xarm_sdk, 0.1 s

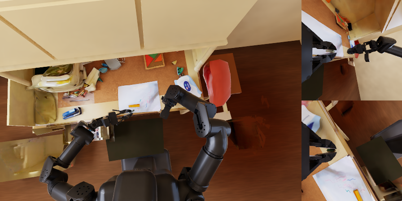R 454 -224 33, 2 1 -100, 51 86 2, 12. L 414 31 97, 20 -94 -27, -95 -13 -28, 10. Camera 279 -84 1187, 18 -2 -98, -13 -99 0
right.set_servo_cartesian([454.4, -224.2, 33.0, 178.9, 0.8, 149.5])
right.set_gripper_position(109)
left.set_servo_cartesian([413.7, 31.3, 97.4, -134.6, -67.2, -125.6])
left.set_gripper_position(88)

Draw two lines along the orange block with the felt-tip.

right.set_servo_cartesian([454.5, -227.1, 28.1, 179.6, 0.7, 148.4])
right.set_gripper_position(0)
left.set_servo_cartesian([409.6, 34.3, 95.3, -130.4, -65.3, -129.9])
left.set_gripper_position(0)
